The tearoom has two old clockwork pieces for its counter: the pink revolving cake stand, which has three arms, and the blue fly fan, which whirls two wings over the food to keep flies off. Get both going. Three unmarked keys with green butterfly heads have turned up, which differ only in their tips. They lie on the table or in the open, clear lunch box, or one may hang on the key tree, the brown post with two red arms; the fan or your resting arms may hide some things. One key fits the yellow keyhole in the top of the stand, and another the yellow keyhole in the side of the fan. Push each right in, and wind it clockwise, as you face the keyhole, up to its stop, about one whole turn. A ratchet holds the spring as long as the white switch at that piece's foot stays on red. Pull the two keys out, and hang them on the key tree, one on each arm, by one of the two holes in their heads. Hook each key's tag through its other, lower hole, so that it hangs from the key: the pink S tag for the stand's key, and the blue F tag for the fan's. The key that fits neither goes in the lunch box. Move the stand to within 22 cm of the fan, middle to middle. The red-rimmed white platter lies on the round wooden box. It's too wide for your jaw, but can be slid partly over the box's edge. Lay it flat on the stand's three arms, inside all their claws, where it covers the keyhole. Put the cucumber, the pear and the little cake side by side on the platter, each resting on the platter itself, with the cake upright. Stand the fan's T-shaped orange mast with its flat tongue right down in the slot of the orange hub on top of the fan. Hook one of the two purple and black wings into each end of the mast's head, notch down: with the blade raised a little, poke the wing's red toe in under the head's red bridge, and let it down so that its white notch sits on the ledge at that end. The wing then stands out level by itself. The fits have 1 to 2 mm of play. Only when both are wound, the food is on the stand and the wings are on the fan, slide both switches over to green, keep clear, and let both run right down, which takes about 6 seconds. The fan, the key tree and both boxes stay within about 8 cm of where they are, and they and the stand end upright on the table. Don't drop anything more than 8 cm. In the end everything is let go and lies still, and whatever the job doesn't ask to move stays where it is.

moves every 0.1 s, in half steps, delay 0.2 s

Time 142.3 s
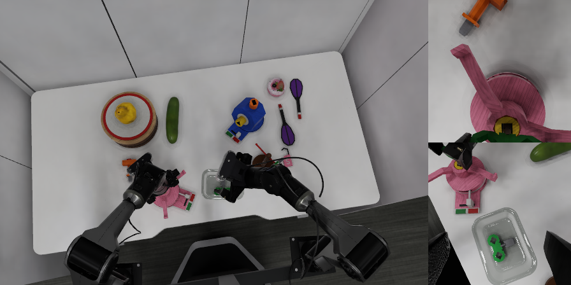C574 R508770299448582524538497592089 L455794291499600494587504548063

R631478533530516467500 L496502498501608502490
R608482523522514473500 L496502498501608502490
R593484517519514478500 L496502498502608503490
R570492509512510483500 L496502498502608503490
R554496504507508487500 L496502498502610503490
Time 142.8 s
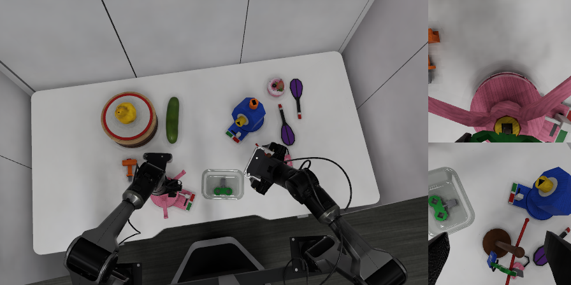C574 R532764307468583546542469585089 L456794291496600496597503476063

R532502498503506490500 L497502500501610504490
R521506494501504494500 L497502500501610504490
R514506495 L497502500500608503490
R510506493 L497502500500608503490
R508506494 L497500500501608502490
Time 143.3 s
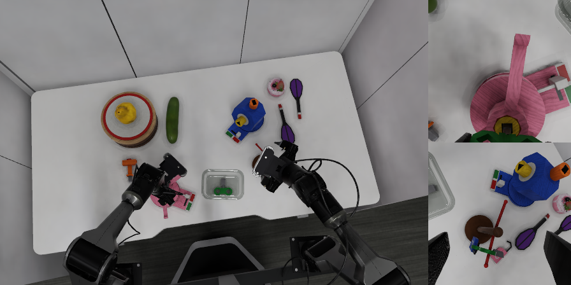C574 R538763309474582551543463582089 L456794291494600500555503417063

R508506494 L497502500501608502490
R508506494 L498502501501608502490
R508506494 L500500500501608502490
R508506494 L500500500500606503490
R508504494 L500502500500604503490
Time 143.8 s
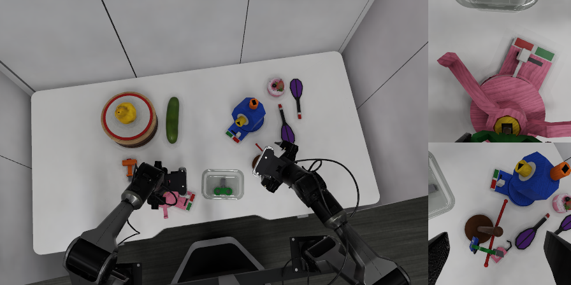C574 R538763309474582551543463582089 L455794291496600504483503402063

R505502496 L502500499500592503490
R503502498 L501500502501580502490
L501500502501560502490
L501500502500544500490
L501500502500524500490
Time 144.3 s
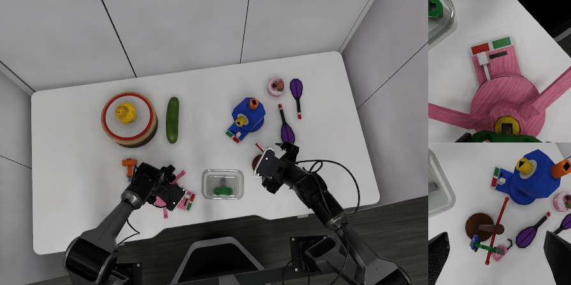C574 R538764308474582551543463582089 L455794291499600506429504429063

L501500502500512500490
hold
hold
hold
hold
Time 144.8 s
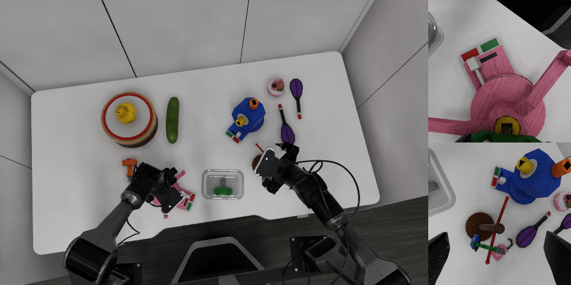C574 R538764308475582550543463582089 L455794291500600506422504437063

L500500500500500500522
L500500500500500500522
L500500500500500500515
hold
hold
